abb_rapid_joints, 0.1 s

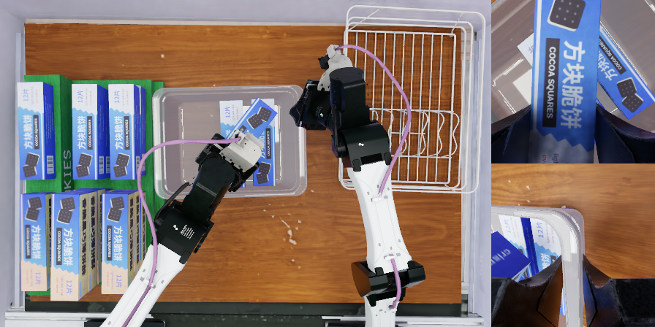R joints 14 149 148 -56 -17 22, 562 -110 109, 44 40 -80, 3 -90 -43, 17. L joints -32 115 93 -21 -2 8, 463 38 142, 65 -36 -67, -57 -81 -11, 53. Camera 452 8 971, -2 0 -100, 2 -100 0
T_ROB_R: MoveAbsJ [13.6,149.3,147.6,-55.6,-17.0,22.2], vmax, fine, tool0;
T_ROB_R: g_MoveTo 17.2;
T_ROB_L: MoveAbsJ [-31.7,115.1,93.0,-21.2,-1.9,7.9], vmax, fine, tool0;
T_ROB_L: g_MoveTo 53.3;

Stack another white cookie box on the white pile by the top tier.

T_ROB_R: MoveAbsJ [13.8,149.9,148.5,-56.6,-16.1,22.4], vmax, fine, tool0;
T_ROB_R: g_MoveTo 0.0;
T_ROB_L: MoveAbsJ [-26.5,107.5,83.6,-12.6,12.5,24.8], vmax, fine, tool0;
T_ROB_L: g_MoveTo 12.5;
